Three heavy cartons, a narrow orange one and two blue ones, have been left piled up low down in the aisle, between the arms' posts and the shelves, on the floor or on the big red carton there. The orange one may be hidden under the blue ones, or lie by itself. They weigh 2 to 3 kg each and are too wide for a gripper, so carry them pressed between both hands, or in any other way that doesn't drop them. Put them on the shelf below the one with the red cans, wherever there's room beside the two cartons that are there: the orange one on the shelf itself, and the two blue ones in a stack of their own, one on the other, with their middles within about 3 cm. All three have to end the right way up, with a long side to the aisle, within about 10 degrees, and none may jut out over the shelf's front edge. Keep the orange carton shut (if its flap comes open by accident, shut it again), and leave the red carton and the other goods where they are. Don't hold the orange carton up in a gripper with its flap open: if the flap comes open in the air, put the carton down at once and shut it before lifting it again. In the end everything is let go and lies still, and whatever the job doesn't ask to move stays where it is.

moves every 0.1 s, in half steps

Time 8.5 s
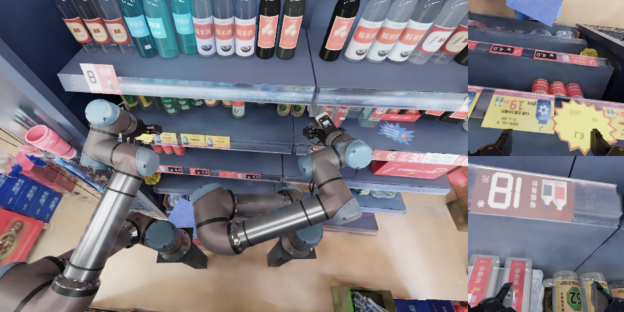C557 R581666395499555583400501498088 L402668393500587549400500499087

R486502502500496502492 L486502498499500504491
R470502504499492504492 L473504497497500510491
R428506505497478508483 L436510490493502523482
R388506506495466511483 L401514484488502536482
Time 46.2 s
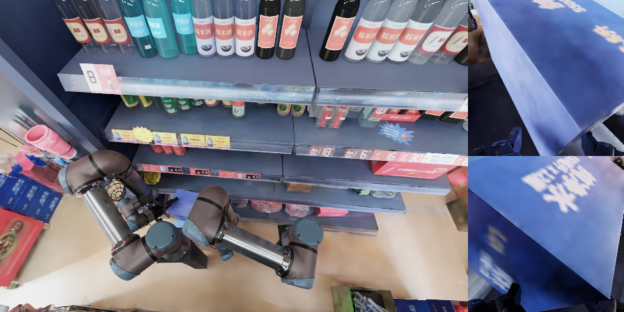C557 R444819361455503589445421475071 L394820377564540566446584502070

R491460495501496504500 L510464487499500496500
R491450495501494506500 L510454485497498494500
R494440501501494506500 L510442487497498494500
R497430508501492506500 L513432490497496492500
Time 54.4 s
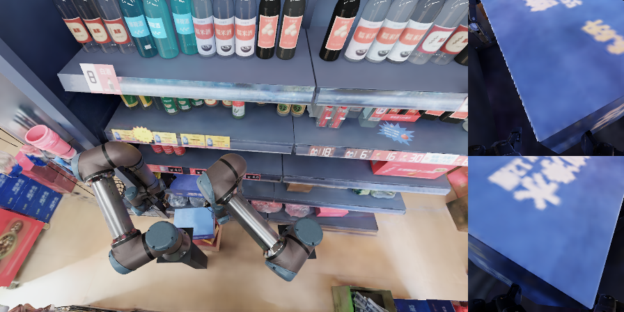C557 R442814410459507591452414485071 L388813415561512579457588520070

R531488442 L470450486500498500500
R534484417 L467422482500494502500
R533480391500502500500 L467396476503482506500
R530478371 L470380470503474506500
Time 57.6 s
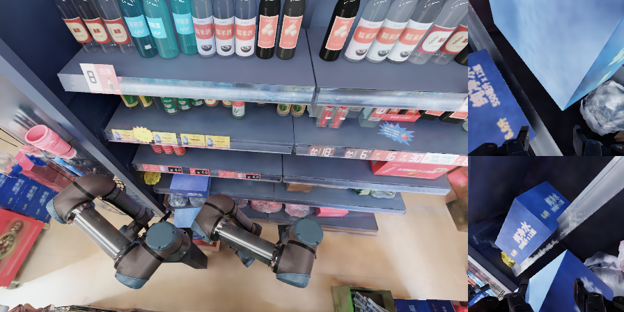C557 R460853345433502574548577542054 L378843361534541585442580485053

R507516475480494521500 L510510483
R504510483487496512500 L505506489
R503506490493498507500 L501504496
R501504494 L500502498
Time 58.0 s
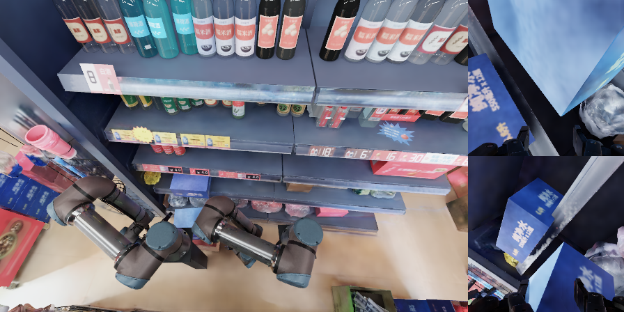C557 R460854342431502573542583538054 L379843360535541584442580485053

R501502496
hold
hold
hold
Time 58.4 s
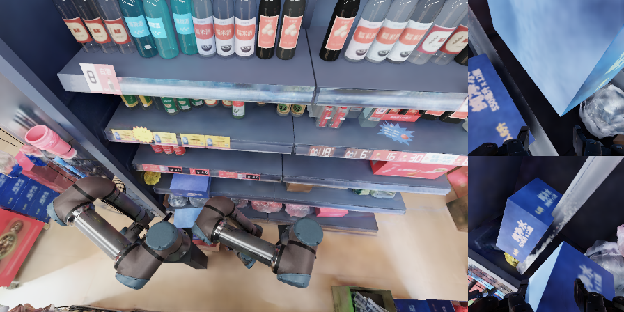C557 R461854342431502573541583537054 L379844359535541584442580485053

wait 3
R497502504 L503506496
R493504507 L507510493
R486506514502502498500 L514526482
R478510521502504498500 L519540473
R471510526502506498500 L524552467498502502500
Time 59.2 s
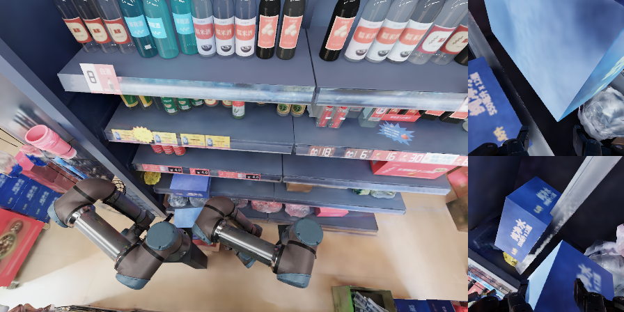C557 R459855343432502573542583537054 L380846358535541584442580485053

R466510531502506498500 L527560460
R460510535 L527562460
R457512540 L527562462
R455510540 L526554468
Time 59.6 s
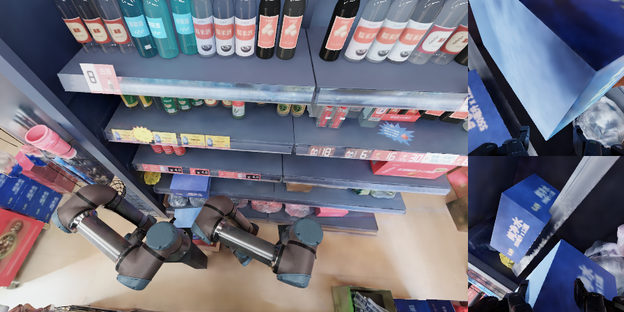C557 R455857347433502574543582536054 L383854353535542584441579485053

R454508538 L525546475
R463504527 L522532483
R472502518 L517520490
R481500510 L511510495
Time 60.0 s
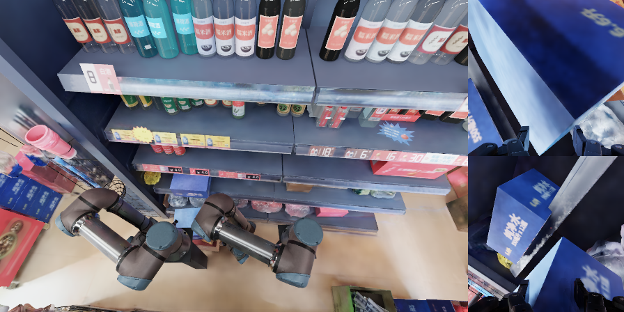C557 R451858350433502575544582536054 L386858351535542584441579485053

R489498507 L506504497
R493498505 L504502499
R494498503
R496498502
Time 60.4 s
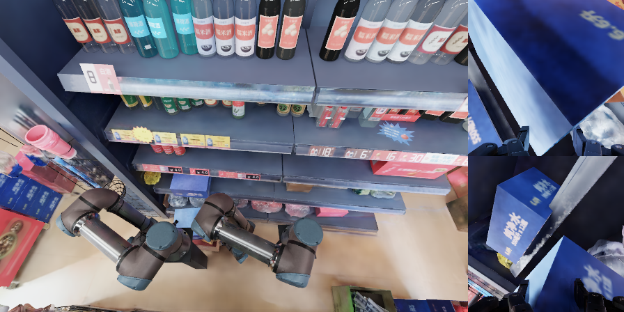C557 R450858351433502575544582536054 L386858351535542584441579485053

hold
hold
hold
hold
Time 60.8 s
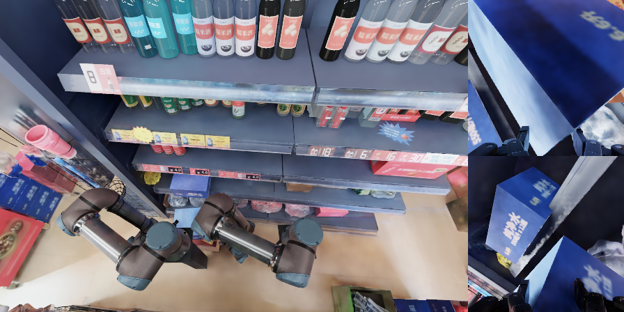C557 R450858351433503575544582536054 L387858351535542584441579485053

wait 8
R498498500 L502500500
hold
hold
R496498501
R496498501
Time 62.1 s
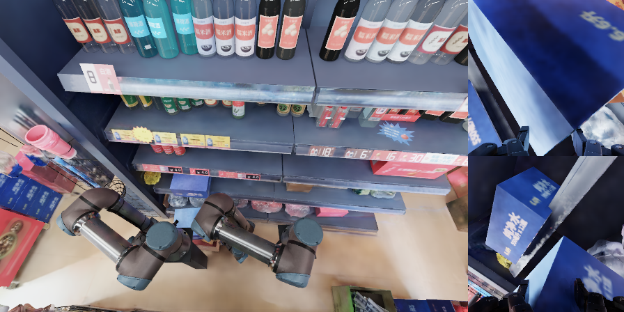C557 R450858351434503575544582536054 L387859351535542584441579485053

R496498501
R496496501
R496496501
R496496499
R498496498
R498496498
R498496498
R496496499
R496496499
R496496499
R498498498
R498498498
R498498498
R496498499 L504498499
R494498499 L506498499
R492498499 L508498499
R490496497 L508498499
R490496497 L508498499
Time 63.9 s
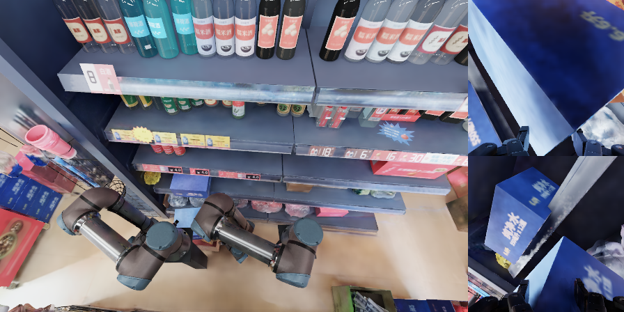C557 R450858351434503575545582536055 L387859351534542584441579485054

R490496497 L508498499
R488496498 L508498499
R488494498 L508498499
R488494498 L508496497
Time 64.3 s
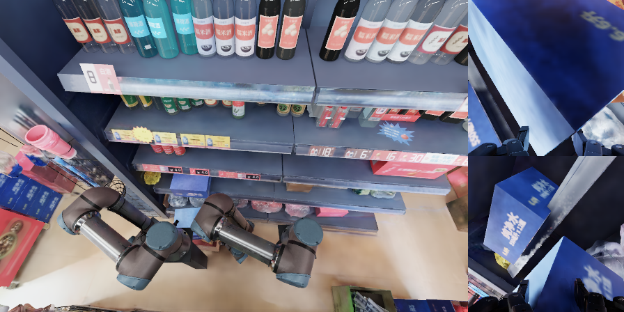C557 R450858351434503575545582536055 L387859351534542584440579485054

R488494498 L508496497
R488492498 L506494497
R488490498 L506492497
R488484498 L506486497
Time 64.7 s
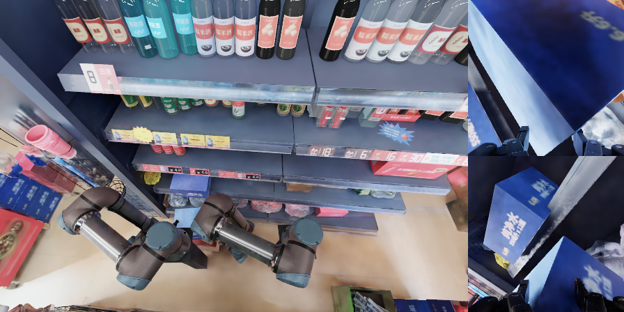C557 R450858351434503575545582536055 L387859351534542584440579485054

R487478496 L506480497
R489470495 L508472497498502496500
R489462495 L508464499
R490454497 L508458499497502494500
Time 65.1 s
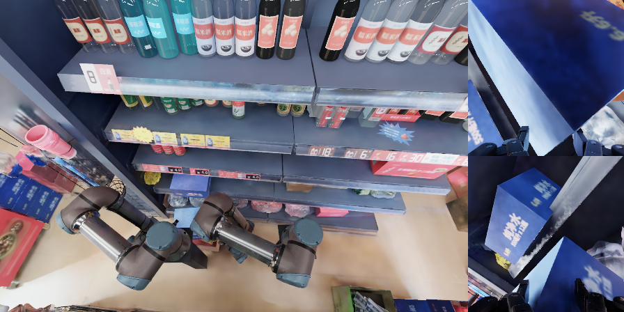C557 R450856351434504575545582535055 L387857351534543584440579484054

R488450498 L508454499497502494500
R488454498 L508458499
R488458498 L508462499
R488468498 L508472499
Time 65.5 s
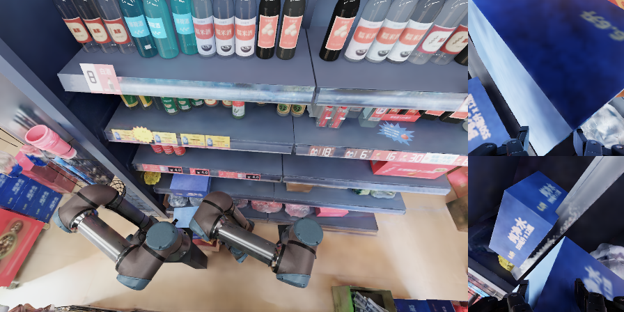C557 R450852351434504575546582535055 L387852351535543583441579484054

R488476498 L508480499
R488482498 L508486497
R488484498 L508490497
R488486498 L508492497
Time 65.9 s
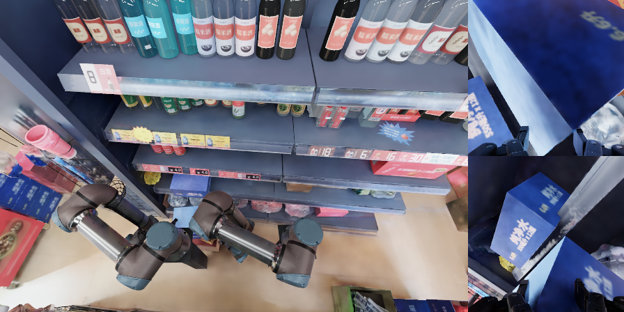C557 R450851351434504575546582535055 L387851351535543583441579484054

R488488498 L508492497
R488488498 L508492497
R488488498 L508492497
R488488498 L508492497
R488488498 L508492497
R488488498 L508492497
R488488498 L508494497
R488486498 L508490499
R486484498501498506500 L508488499
R486474500 L508478499499502496500
R486466500 L508472501
R488454500 L510458503498504496500
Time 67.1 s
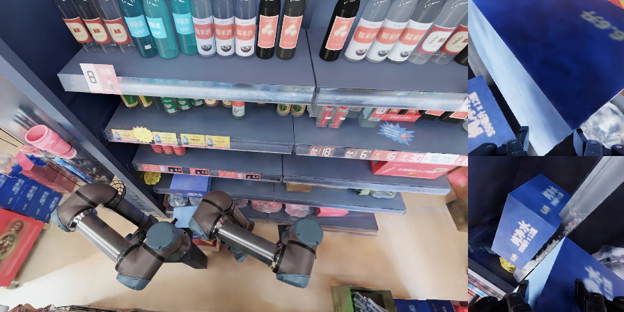C557 R450849351435504575545582535055 L387850351535543583441579484054

R488444502 L510448503497504494500
R490432503 L511436505497504494500
R491420505501498504500 L511426507497504492500
R491410505 L511416509497506492500
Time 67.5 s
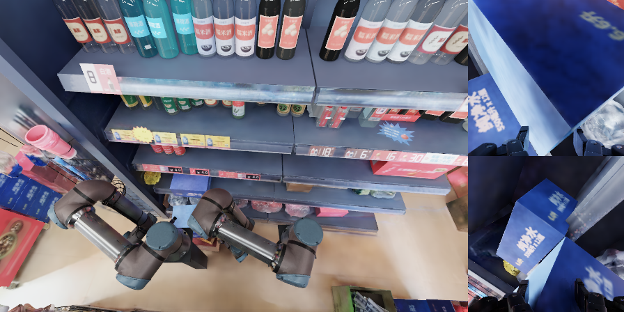C557 R450843352435504576545582535055 L387843352537544582441579484054

R491402507499500504500 L511408509497506492500
R491398507 L513402510497506492500
R491396507 L513398510499506492500
R493396507 L514396512499506492500
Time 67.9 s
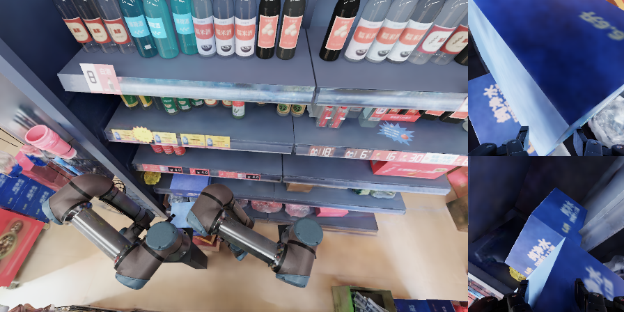C557 R450832353435505576546582534055 L387833354539544581442580484054

R493394507501500504500 L516396512499506492500
R495394507501502504500 L516396512501506492500
R495394507 L516394512501508494500
R497394506 L518394512501508494500
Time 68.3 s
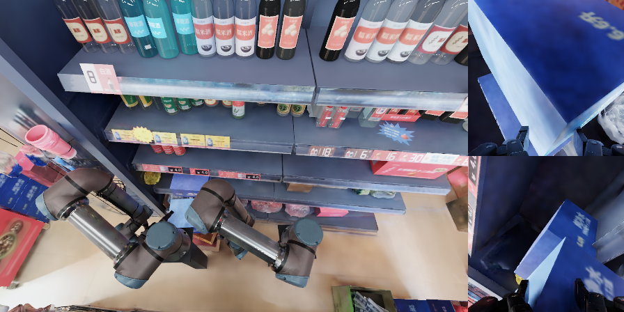C557 R451821354436505577546583533055 L388821355541544580443581485054

R497396504501502504500 L518394512503508494500
R499396504 L518394512503506494500
R499396504501502504500 L518394512503506494500
R499396504501502504500 L519394510503506492500
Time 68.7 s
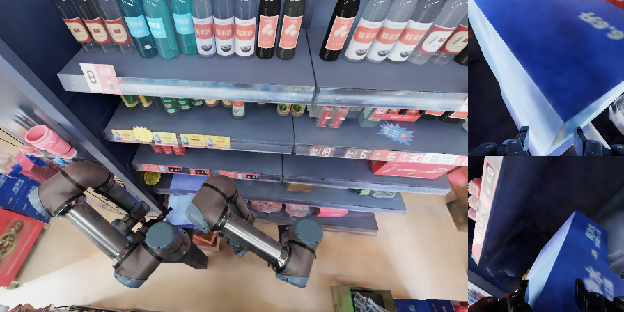C557 R451809355438505578546583532055 L389810357544543579443581488054

R501396504501504504500 L519396510503506494500
R500398502 L519396510503506494500
R500398502499502504500 L519398508503506494500
R502400498499502504500 L521400507503506494500
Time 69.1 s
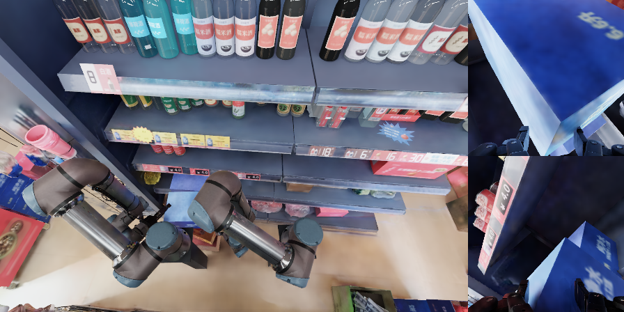C557 R453798356440505580547583530055 L390798359546541579444582490054

R502402498 L521402505503506494500
R504404499499502504500 L523404505503506494500
R504408499 L523406505503506494500
R505412505499502504500 L524410511503506494500
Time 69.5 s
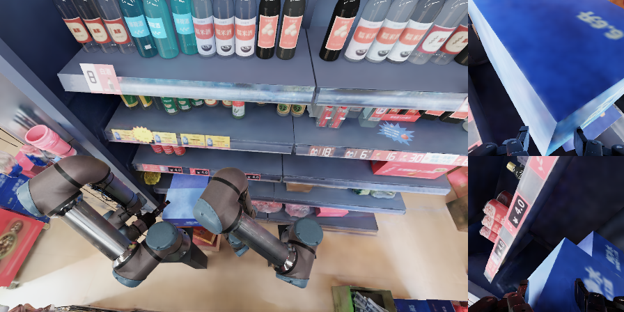C557 R454787356441506581547583529055 L391788360548540578444583492054

R505414511499502504500 L524414515503506492500
R505428522 L521426522503506492500
R502438528499502504500 L520438528503504492500
R498456529 L516454528503504494500
